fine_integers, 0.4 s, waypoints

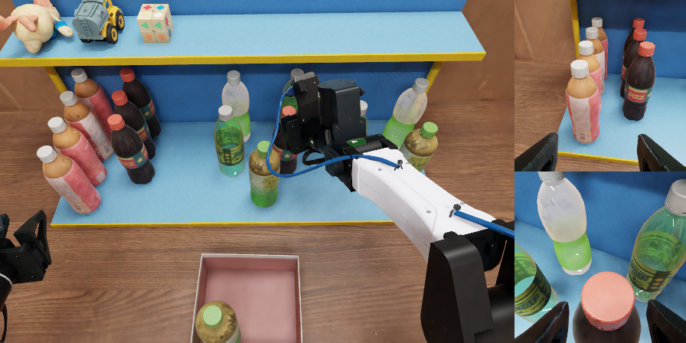R 514 -95 211, 77 37 -52, 43 -90 0, 50. L 261 331 276, 95 9 -29, 10 -100 0, 50. Camera 24 -21 741, 56 0 -83, -2 -100 -1
51372,-9471,21070,-25017,-5619,-14093,5014,26075,33099,27564,-24696,-1153,-18391,5034

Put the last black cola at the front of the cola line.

52450,-8655,21463,-24910,-5400,-14362,5072,26076,33108,27583,-24690,-1158,-18394,5050
